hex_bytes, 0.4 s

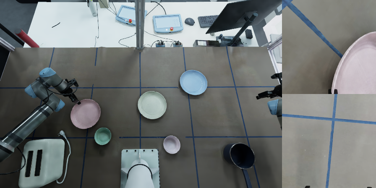R 808 865 260, -2 100 -2, 100 2 9, 88. L -481 1023 267, 32 86 -39, 55 -51 -66, 3. Camera 1068, 0 95 31, 100 0 0

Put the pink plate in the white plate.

800800800800800800000A17B4C61A7E78F8645FFC
